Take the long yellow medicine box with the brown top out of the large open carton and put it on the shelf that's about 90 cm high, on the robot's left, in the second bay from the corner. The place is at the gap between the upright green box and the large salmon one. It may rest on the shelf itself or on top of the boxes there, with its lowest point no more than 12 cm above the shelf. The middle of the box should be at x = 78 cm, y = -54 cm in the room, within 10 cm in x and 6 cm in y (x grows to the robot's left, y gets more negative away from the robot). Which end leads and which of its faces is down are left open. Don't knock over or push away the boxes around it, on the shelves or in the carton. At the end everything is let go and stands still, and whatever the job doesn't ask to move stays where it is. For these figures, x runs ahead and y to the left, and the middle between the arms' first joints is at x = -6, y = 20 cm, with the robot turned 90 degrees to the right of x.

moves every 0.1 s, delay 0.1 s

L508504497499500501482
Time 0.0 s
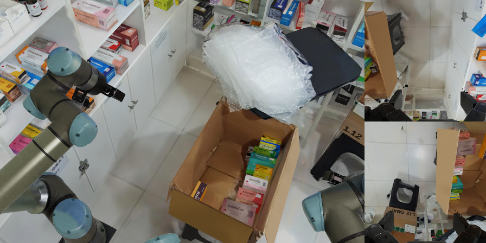C555 R617738359520588543411498545088 L442738444521589541412499547087

L516508495497500502482
L531515491494500505483
L539519489493500506500
L552525484491500508500
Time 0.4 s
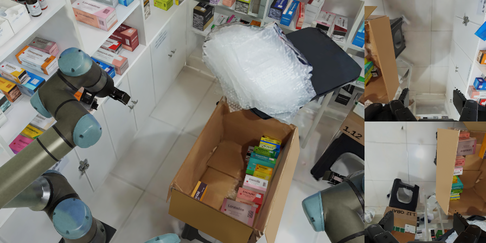C555 R617738359520588543411498545088 L449742442518591537412498547069

L558529481490499509500
L564531480489499510500
L564530480489499509500
L564530480489499509500
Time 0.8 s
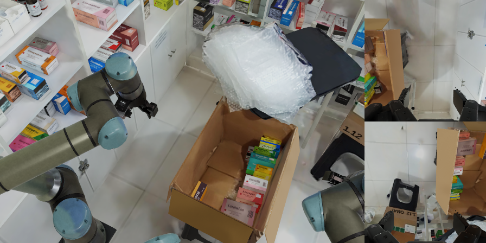C555 R617738359520588543411498545088 L470753435506597525412494547069

L564531480489499509500
L564531480489499510500
L564531480489499510500
L562535480489498510500
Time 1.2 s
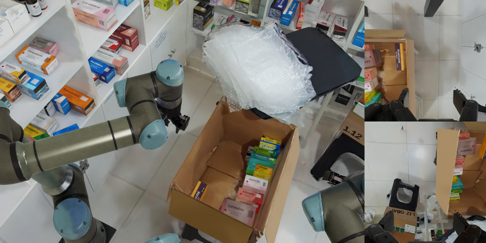C555 R617738359520588543411498545088 L493764427494599511412489547069

L559539481489498509500
L554547483490498509500
L550551485490498509500
L542559488492498510500
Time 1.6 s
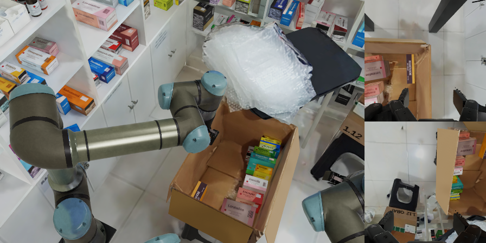C555 R617738359520588543411498545088 L513779420482598498413485547069

L536562491492498509500
L526568494494498508500
L520570496495498507500
L510573499496499507500
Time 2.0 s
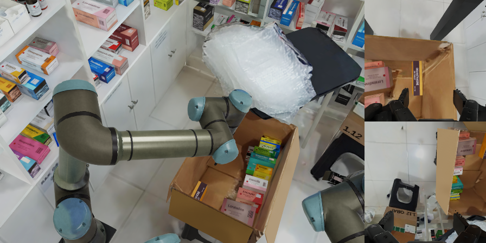C555 R617738359520588543411498545088 L526805417470595488414478546069

L504574500497499507500
L499574502497499506500
L497574503498498506500
L496574504498499506500
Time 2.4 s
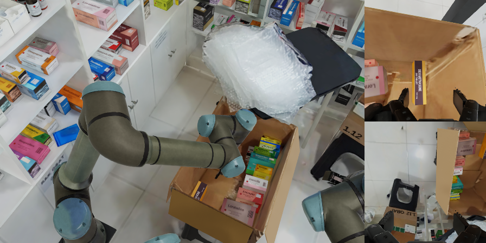C555 R617738359520588543411498545088 L527829417463592485415473546069

L495574504499499506500
L496567504499499505500
L496561504499499504500
L497548503499499504500
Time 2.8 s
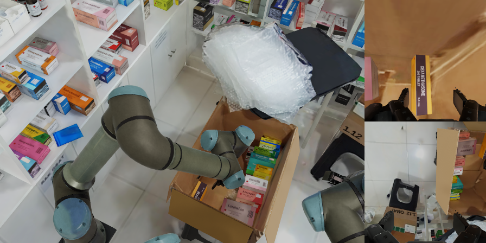C555 R617738359520588543411498545088 L525854418457589483416468545069

L498540503499499503500
L499526502
L500519502
L501508501
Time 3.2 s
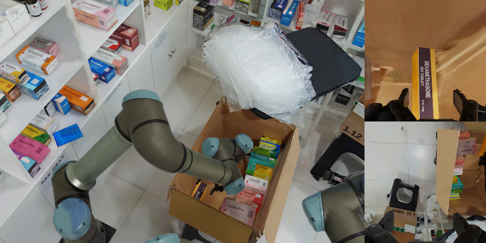C555 R617738359520588543411498545088 L525868419454587482417466544069

L500504501
hold
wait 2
L497507500
L495513500499500500500
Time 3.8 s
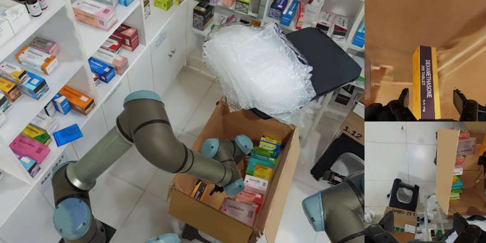C555 R617738359520588543411498545088 L525869419454587482417466544069

L490523500498500500500
L488527501497499499500
L488531501
L491531500498500499500
